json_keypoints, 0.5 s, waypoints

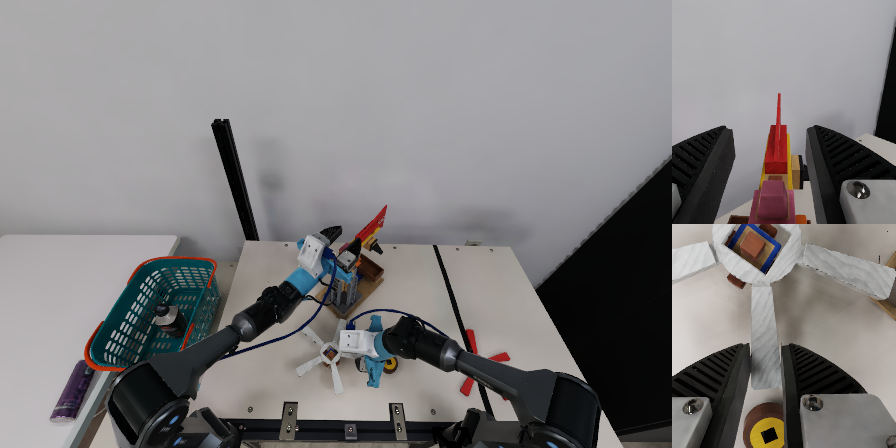R 184 -53 70, 18 29 -94, 98 -11 15, 22. L 387 -8 325, 78 -63 6, -63 -78 -1, 47. Camera -87 36 853, 70 -2 -71, 1 -100 3
{"right": {"points": [163.2, -86.8, 183.0, 163.9, -50.2, 66.9, 204.8, -54.9, 73.1]}, "left": {"points": [293.6, 67.5, 317.9, 365.5, -34.1, 324.5, 407.9, 18.3, 325.1]}}

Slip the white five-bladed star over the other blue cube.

{"right": {"points": [161.2, -89.1, 178.5, 171.4, -54.4, 63.6, 191.0, -56.5, 66.5]}, "left": {"points": [293.6, 67.5, 317.8, 365.5, -34.1, 324.6, 407.9, 18.3, 325.1]}}
